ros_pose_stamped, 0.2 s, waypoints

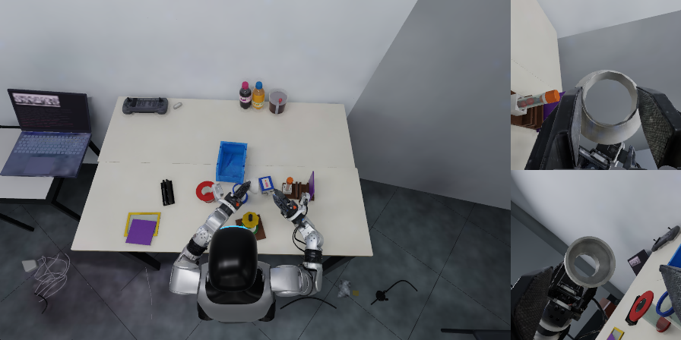R 306 -130 196, 62 68 38, 61 -12 -78, 82. L 324 -27 225, 79 -61 3, -17 -18 97, 39. Camera -102 -35 1129, 48 -2 -88, 0 -100 2
right_pose: {position: {x: 0.3061, y: -0.1299, z: 0.1962}, orientation: {x: -0.553, y: 0.048, z: -0.505, w: 0.661}}
right_gripper: {position: 0.0821}
left_pose: {position: {x: 0.3244, y: -0.0273, z: 0.2254}, orientation: {x: 0.659, y: 0.229, z: 0.394, w: 0.598}}
left_gripper: {position: 0.0386}

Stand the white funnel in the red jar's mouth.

right_pose: {position: {x: 0.3004, y: -0.1004, z: 0.1940}, orientation: {x: -0.482, y: 0.045, z: -0.458, w: 0.746}}
right_gripper: {position: 0.0834}
left_pose: {position: {x: 0.3243, y: -0.0278, z: 0.2285}, orientation: {x: 0.655, y: 0.230, z: 0.397, w: 0.600}}
left_gripper: {position: 0.0000}
